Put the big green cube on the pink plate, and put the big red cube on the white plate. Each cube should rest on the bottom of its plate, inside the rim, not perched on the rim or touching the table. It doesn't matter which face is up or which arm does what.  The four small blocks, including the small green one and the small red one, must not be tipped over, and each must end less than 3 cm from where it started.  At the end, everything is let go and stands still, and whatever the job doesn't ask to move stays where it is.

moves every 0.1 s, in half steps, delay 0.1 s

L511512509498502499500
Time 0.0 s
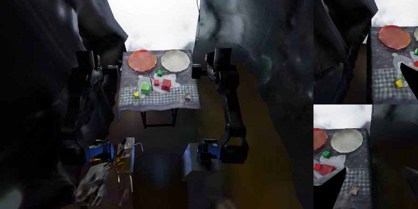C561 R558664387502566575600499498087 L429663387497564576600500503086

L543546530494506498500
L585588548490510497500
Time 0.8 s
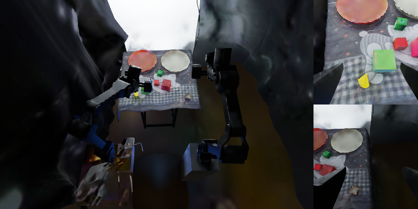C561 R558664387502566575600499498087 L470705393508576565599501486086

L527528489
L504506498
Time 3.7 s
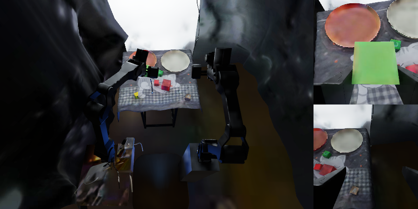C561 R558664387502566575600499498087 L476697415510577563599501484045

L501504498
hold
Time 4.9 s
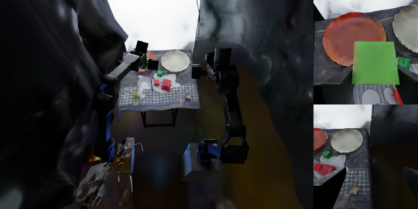C561 R558664387502566575600499498087 L476702432510577563599501484045

L484554595
L481558587
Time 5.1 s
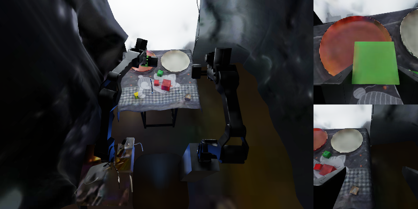C561 R558664387502566575600499498086 L475707442510577562599501484045

L480558576502500501490
L478552562
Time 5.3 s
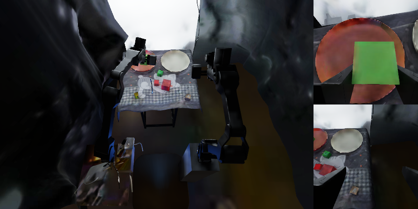C561 R558664387502566575600499498086 L473714450510578562599501484045

L485542544
L490526525
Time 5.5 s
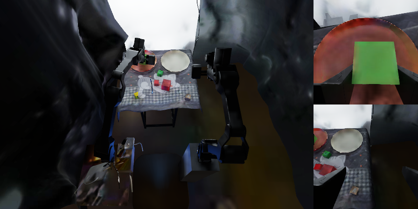C561 R558664387502566575600499498086 L471719455509577563599501484045

L497510510
hold
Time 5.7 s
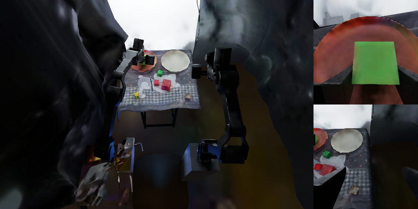C561 R558664387502566575600499498086 L470721457509577563599501484045

hold
hold
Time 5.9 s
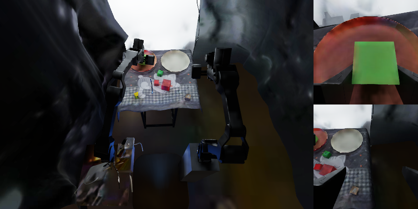C561 R558664387502566575600499498086 L470721457510577563599501484045

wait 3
L499504502
L500506500
L500512500
L500510500
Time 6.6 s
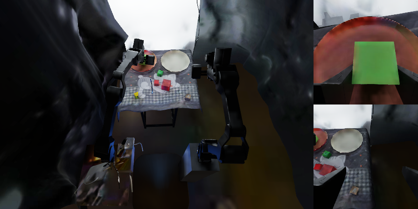C561 R558664387502566575600499498086 L470722458510577563599501484045

L500512500
L498510499
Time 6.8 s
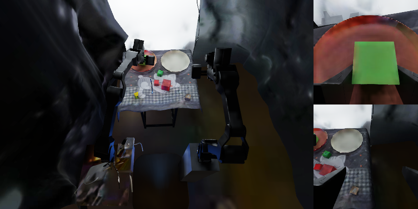C561 R558664387502566575600499498086 L470723458510577563599501484045

L500510497
L498510499
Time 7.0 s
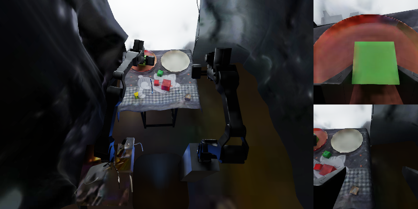C561 R558664387502566575600499498086 L470723458510577563599501484045

L500514500
L500514497
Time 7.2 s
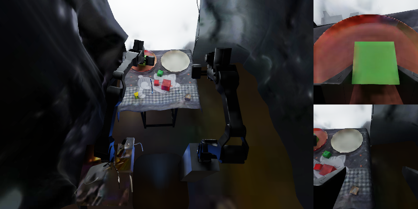C561 R558664387502566575600499498086 L470723458510577564599501484045

L500516497
L500500500500500500490
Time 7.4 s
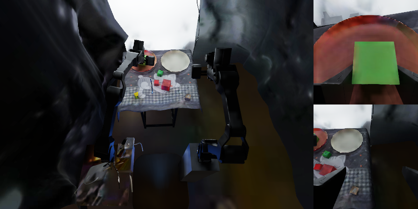C561 R558664387502566575600499498086 L470723458510576564599501484045

L500500500
L498506499
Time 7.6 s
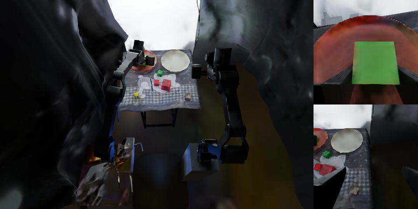C561 R558664387502566575600499498086 L470723458510576564599501484045

L498504499
L498506499
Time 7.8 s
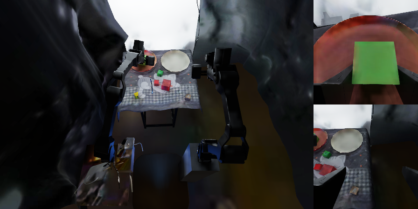C561 R558664387502566575600499498086 L470723458510576564599501484045

L500506497500500500540
L503506497499500502540
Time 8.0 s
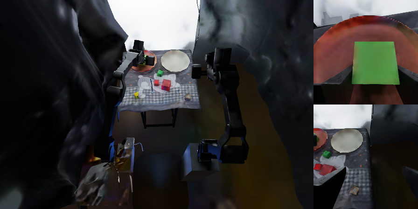C561 R558664387502566575600499498086 L470723458510576564599501484046

L500506497497500500540
L498500499498500499519
